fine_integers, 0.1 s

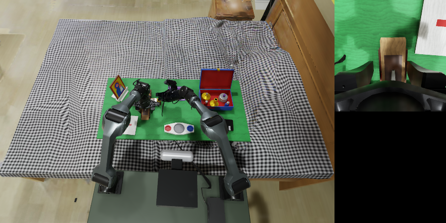R 501 83 320, 25 65 -72, -23 76 60, 0. L 414 159 312, -6 -1 -100, -4 100 0, 61. Camera -138 21 1347, 47 1 -88, 5 -100 2
50136,8309,32001,-1865,26413,9632,0,41392,15913,31185,646,-30807,64,6072

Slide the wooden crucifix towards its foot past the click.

49147,7577,29450,-2056,27060,9137,0,41391,16125,31073,744,-30712,58,6174
